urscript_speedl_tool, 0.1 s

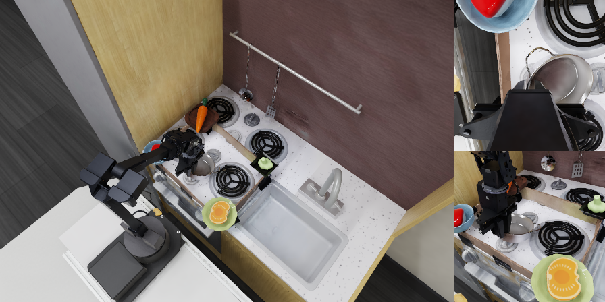R -104 828 427, -13 99 -4, 68 11 73, 12. Camera 946, 1 86 51, 100 -1 0

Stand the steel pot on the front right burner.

speedl(in_tool([0.000, 0.000, 0.000, -0.01, 0.04, -0.06]), a=5)
rq_move(254)
